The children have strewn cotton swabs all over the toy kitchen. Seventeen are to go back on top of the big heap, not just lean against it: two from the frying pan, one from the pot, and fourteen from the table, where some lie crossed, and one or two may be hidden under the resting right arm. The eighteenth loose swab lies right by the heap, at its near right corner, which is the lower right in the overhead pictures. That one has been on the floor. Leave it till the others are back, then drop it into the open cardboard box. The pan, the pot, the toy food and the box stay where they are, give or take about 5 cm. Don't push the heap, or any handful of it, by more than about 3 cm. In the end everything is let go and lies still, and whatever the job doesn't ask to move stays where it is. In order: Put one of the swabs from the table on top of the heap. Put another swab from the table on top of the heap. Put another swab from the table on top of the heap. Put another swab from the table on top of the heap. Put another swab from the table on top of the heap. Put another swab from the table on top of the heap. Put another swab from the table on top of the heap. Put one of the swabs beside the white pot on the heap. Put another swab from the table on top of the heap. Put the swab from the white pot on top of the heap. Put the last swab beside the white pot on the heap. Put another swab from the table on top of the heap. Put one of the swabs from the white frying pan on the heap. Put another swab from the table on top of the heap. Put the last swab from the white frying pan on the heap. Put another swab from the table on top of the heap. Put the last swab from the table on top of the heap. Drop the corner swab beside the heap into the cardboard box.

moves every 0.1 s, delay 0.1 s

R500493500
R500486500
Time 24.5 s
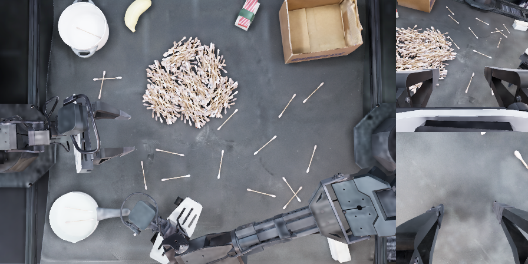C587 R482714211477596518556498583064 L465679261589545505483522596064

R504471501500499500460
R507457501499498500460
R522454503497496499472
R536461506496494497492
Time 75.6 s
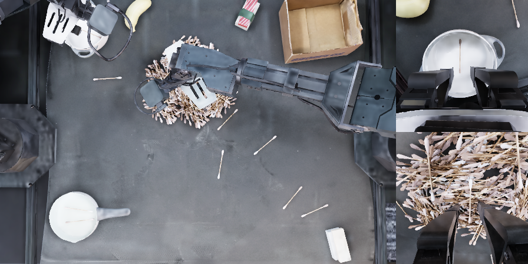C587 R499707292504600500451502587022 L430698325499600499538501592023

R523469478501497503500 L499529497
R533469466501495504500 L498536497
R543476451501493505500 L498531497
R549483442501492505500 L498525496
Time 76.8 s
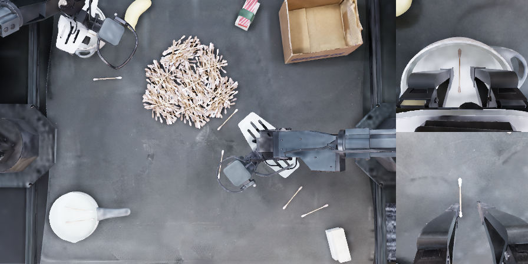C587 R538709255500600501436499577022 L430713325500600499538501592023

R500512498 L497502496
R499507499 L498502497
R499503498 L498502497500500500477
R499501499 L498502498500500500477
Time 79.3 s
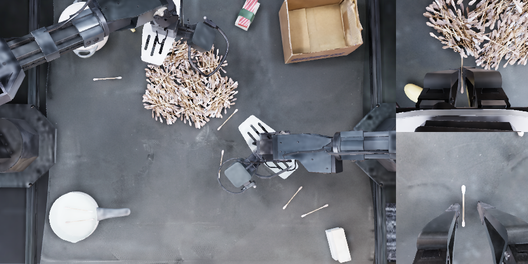C587 R539713254499600501435499576022 L479698313496600497526504597001

L526513499502500496500
L516515501502500496500
L512513502502500497500
L509505500502500497500
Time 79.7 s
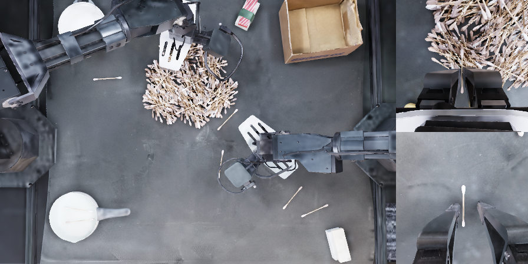C587 R539713254499600501435499576022 L486705312497600498525503597001

L507501499
L506496499
L506495499
L507495499
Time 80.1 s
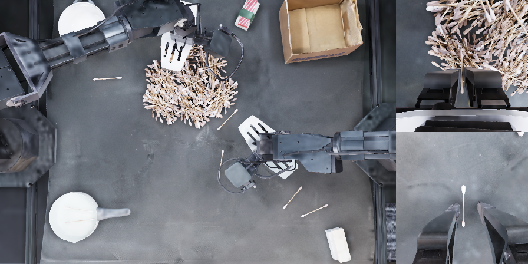C587 R539713254499600501435499576022 L486707312497600498524503597001

L507495499
L506495499
L505496499
L505495499
L504496499
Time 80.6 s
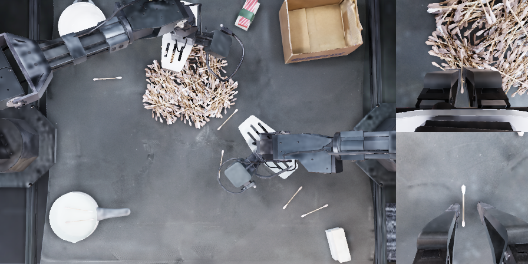C587 R539713254499600501435499576022 L487707312498600499525502597001

L503496499
L503496499
L502497500
L501497501
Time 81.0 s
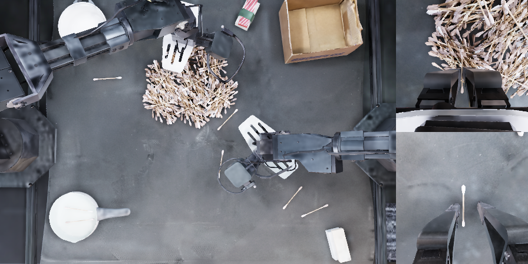C587 R539713254499600501435499576022 L487707312498600499525501597001

L501497501
L501497501
L500498501
L501498502
L500498502
hold
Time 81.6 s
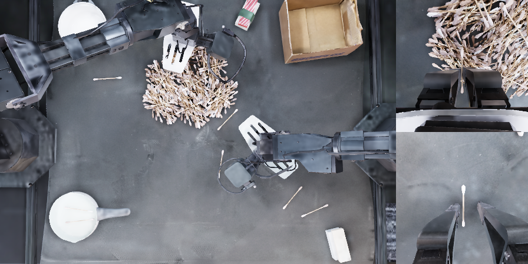C587 R539713254499600501435499576022 L488706312499600499525501597001

hold
hold
R500501500 L499499501500500500528
R500502500 L499499501500500500528
L499498501500500500519
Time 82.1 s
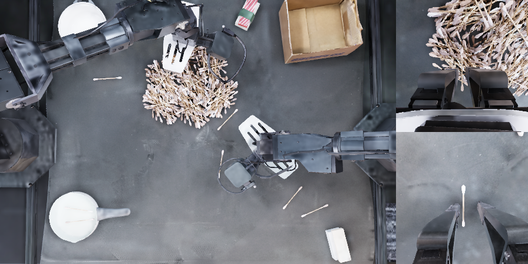C587 R539713254499600501435499576022 L488706312499600499525501597017

L499497501
L492491496500499500500
L486484492500497500500
R501502500500500500478 L468487480500494501500
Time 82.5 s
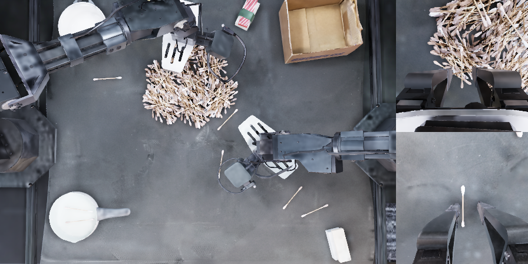C587 R538713254499600501435498576022 L487703312500600500525500597028

R500501500500500500478 L454495469499493502500
R501502500500500500490 L441501460499491501500
L433505452499490501500
R501500500 L428507450499490502500
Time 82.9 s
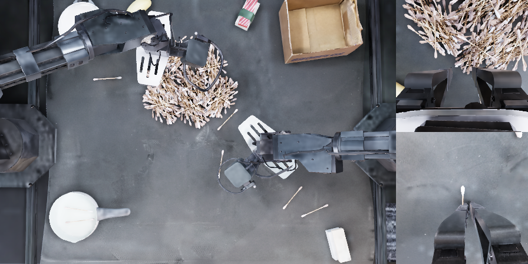C587 R538714254498600501435498576000 L472698302501600500514500599028

L427509449499490502500
R501492500 L429510451499490503500
R501486500 L430511453499490503500
R496470503500502500500 L442521462499493504500
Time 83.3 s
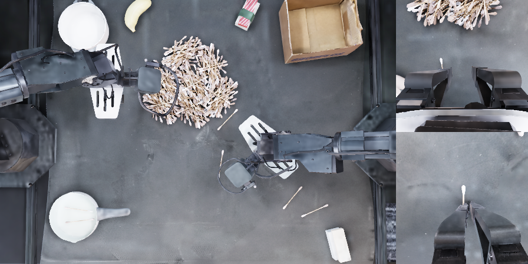C587 R539713254499600501435499576000 L449697285502600501499499600028

R490456507500504501500 L454529470499495504500
R475456520500511502500 L470534481499497504500
R465464533500517502500 L480534489498499504500
R453478549499525501500 L487527494498500504500
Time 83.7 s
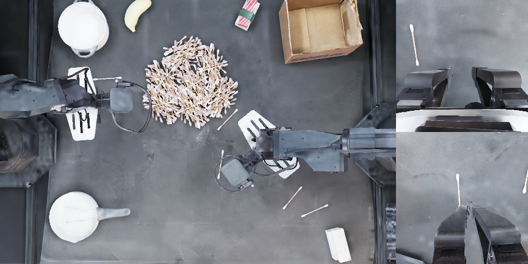C587 R536702257501600501441499580000 L437703276503600501492499600028

R446489558499530500500 L490520496499500504500
R446495558499530500500 L491514497499500504500
R449495555500528501500 L490512497499501505500
R461497542500520501500 L490511497498501505500
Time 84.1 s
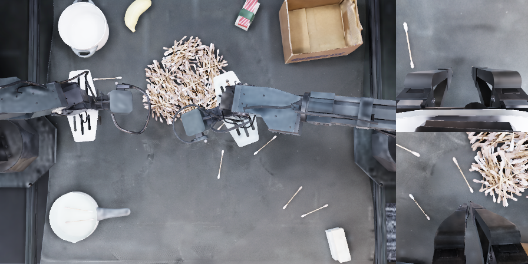C587 R519699274503600501471500596000 L437707275504600501492499600028

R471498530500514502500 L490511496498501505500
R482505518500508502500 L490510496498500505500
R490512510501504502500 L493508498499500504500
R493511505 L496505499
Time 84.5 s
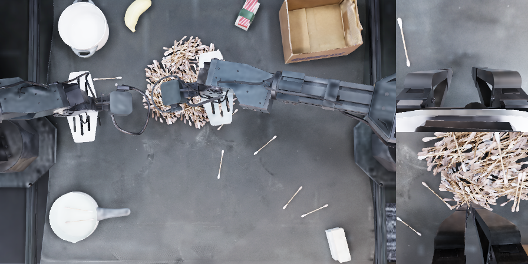C587 R511702283504600500486500599000 L435709275501600500492500600028

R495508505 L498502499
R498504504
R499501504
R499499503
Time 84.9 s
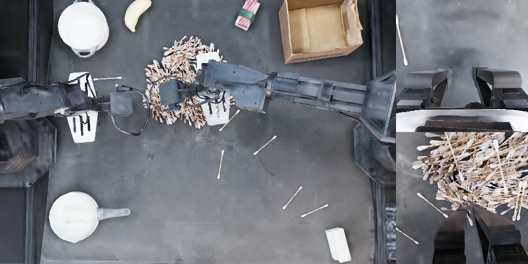C587 R510705283502600501487500599000 L434709274499600500492500600028

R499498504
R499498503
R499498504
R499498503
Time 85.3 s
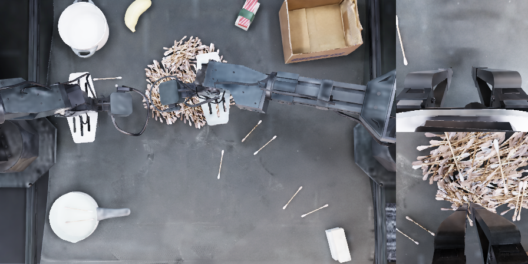C587 R510705283502600501487500599000 L434709274499600500492500600028

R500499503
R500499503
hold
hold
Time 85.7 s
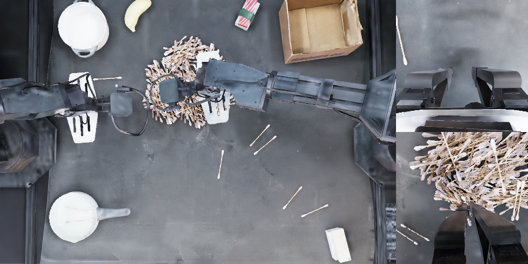C587 R510705284502600501487499599000 L434709274499600500492500600028

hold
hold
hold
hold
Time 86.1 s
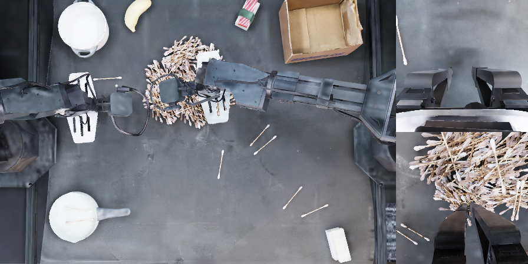C587 R510705284502600501487499599000 L434709274499600500492500600028

R499498500500500500523 L501500504
R500497500500500500523 L502500507
R499496500500500500516 L506500518
R499495500 L512499528
R504489494500497501500 L517498539
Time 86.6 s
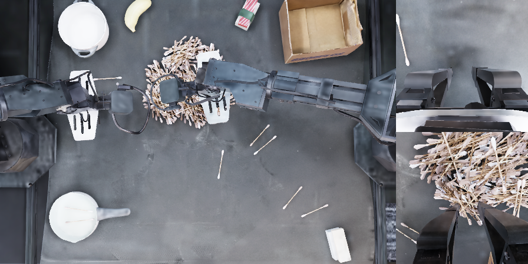C587 R510705284503600501487500599022 L434710277498600499493501600028

R509485489500494501500 L520497545
R523485475500486502500 L518499542
R534489460500479501500 L516500536
R545495445499473501500 L512502525
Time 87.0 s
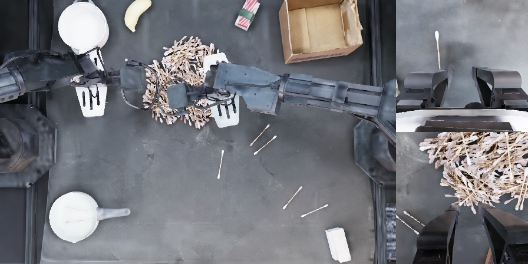C587 R516702280502600501479500598022 L439711289497600498493501600028

R553498438499470501500 L510503518
R552508442500471500500 L508505511
R547516448500474500500 L506505508
R535526463500481500500 L505503506
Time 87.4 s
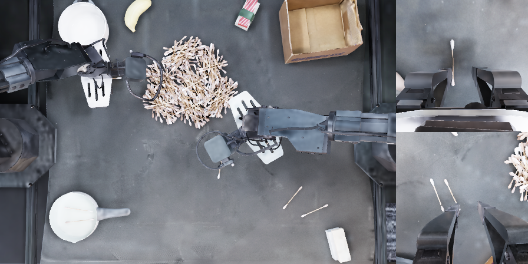C587 R532702261501600501448500586022 L440714293497600498492502600028

R525531475500486499500 L504501506
R514528487500492499500 L504500505
R508525493500495499500 L503501505
R506521496500497498500 L504500505
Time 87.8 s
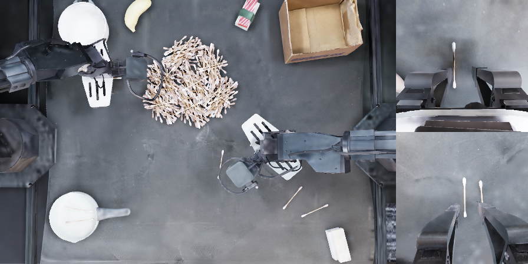C587 R539709254499600501437499578022 L441714294498600499492501600028

R505517497500498498500 L503501504
R505512497500498497500 L503501504
R505509497500498497500 L503501505
R505507497500498497500 L503501504501500499473
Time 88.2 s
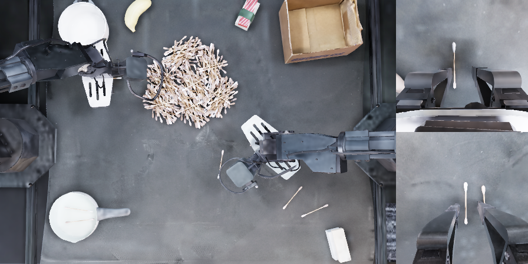C587 R540713253498600500437499578022 L441714294498600499492501600028

R505507497500498497500 L503501505501500499473
R505507497500498497500 L502501503500500499486
R504506497500498498500 L502500501
R504505498
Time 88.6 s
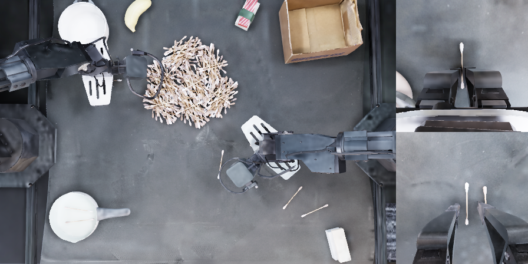C587 R540713253500600500437499577022 L441714295499600500493500600001

R503503499 L502500501
R502502499 L502493501
L502486501
L507469502
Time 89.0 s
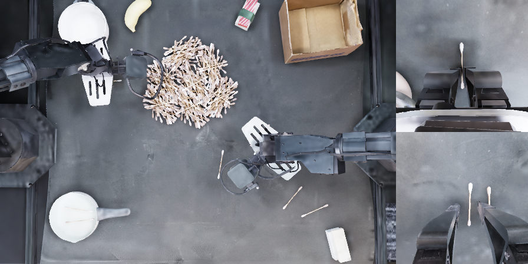C587 R541714253501600500436500577022 L440714294498600499492501600001

L515455504
L533457503
L547464501501499497500
L565478500
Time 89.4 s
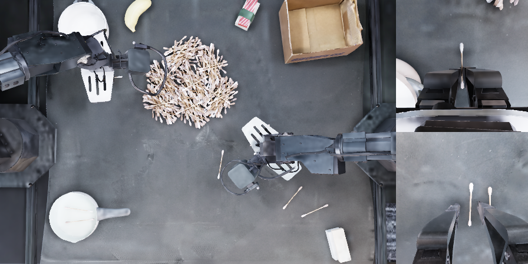C587 R541714253501600500436500577022 L446702295497600499492501600001

L576487500501499498500
L573493500
L565493500
L546497502
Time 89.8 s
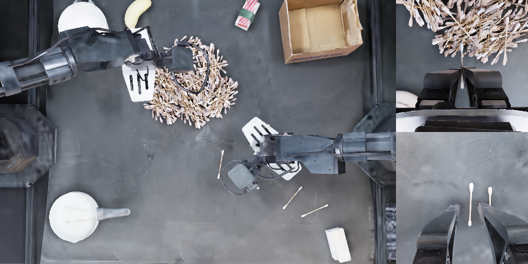C587 R541714253501600500436500577022 L468700295497600499490501600001

L531500502501499497500
L518506502501499497500
L512510502501499497500
L509506503501500497500
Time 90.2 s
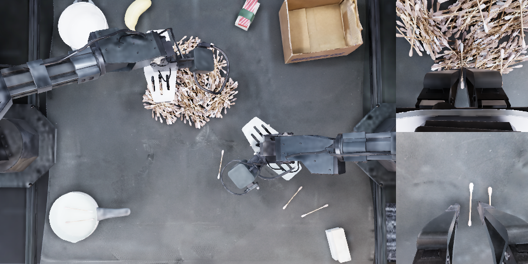C587 R541714253501600501436500577022 L477704295496600499490501599001

L506501502501500497500
L504498501
L503496501
L503496500
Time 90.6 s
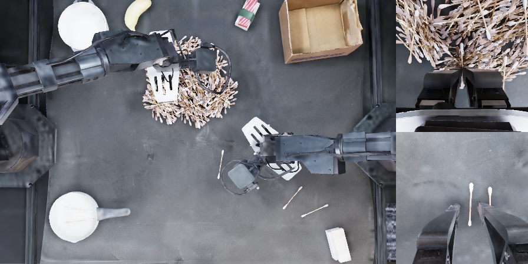C587 R541714253501600501436500577022 L478706295498600499489500599001

L503496500
L503496500
L502496500
L502496500
L501496500
L501496500
L501497501
L501498500
hold
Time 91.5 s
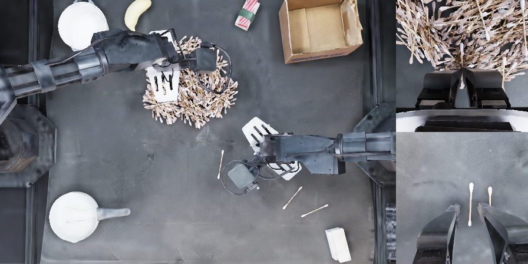C587 R541714253501600501436500577022 L478705295499600500490500599001

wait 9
L500499501500500500523
L500499501500500500523
R500501500500500500477 L499498501500500500515
R500501501500500500477 L500496501
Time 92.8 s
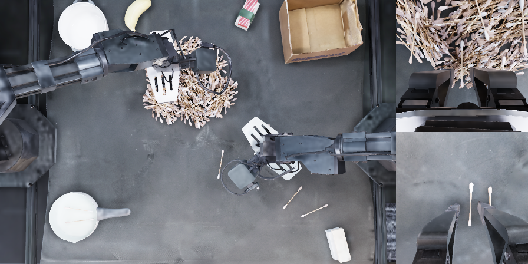C587 R541714253501600501436500577016 L478705295499600500490500599022

R499500500500500500490 L495490495
L491486488500501500500
L479489471500503500500
R500499500 L469495457500504501500
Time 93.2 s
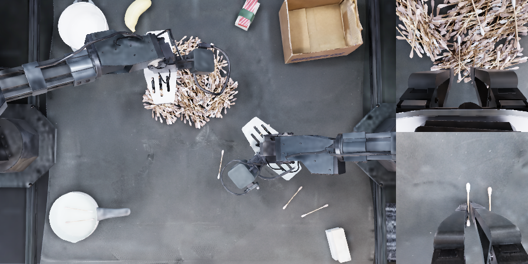C587 R541714253500600501436500577001 L476701293500600500490500599023

R500492500 L459499443500505501500
R500486500 L452502436499505501500
R494468504500502501500 L448505433499505501500
R488453507500503502500 L447505433500505501500
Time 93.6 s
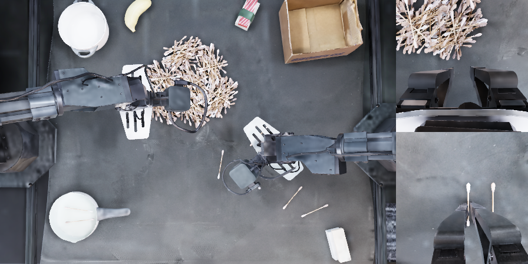C587 R542713253503600501436502577001 L463699273500600500495500600023

R476454521500510502500 L446506432500506502500
R466461533500517503500 L446506432500506502500
R454475548500525503500 L446507433500506503500
R447487557500530501500 L445507434501506503500
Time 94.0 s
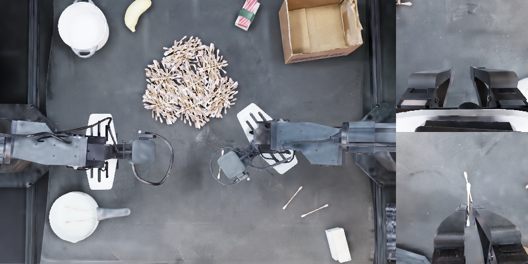C587 R535700260502600501446501584001 L447698248501600500500500600023

R446494558500530501500 L445507435501507503500
R448495556500529501500 L445507437501507503500
R459496543500522502500 L452508446502506503500
R469496532500516502500 L458510454502506503500
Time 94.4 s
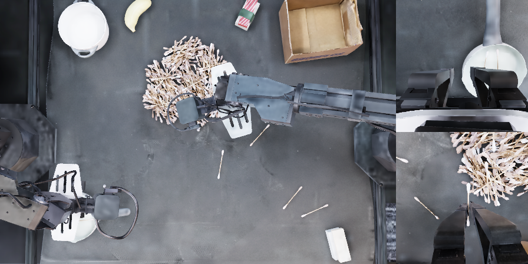C587 R517699278503600500477501597001 L430698223502600499505501600023

R481503518500509502500 L470511470503504502500
R489509510501504503500 L481511481503503502500
R493510505501502503500 L492509493503501502500
R495509503 L497507499
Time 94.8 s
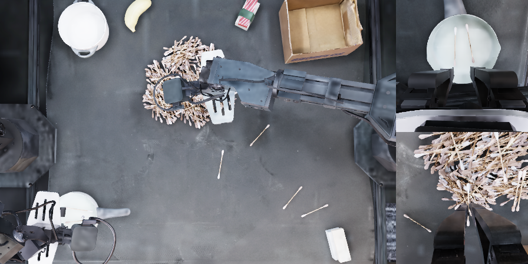C587 R512702283503600500486500599001 L420700212500600499510501600023

R499506502 L500505501
R500501503 L500505501
R500499502 L500505501
R500498502 L500505501
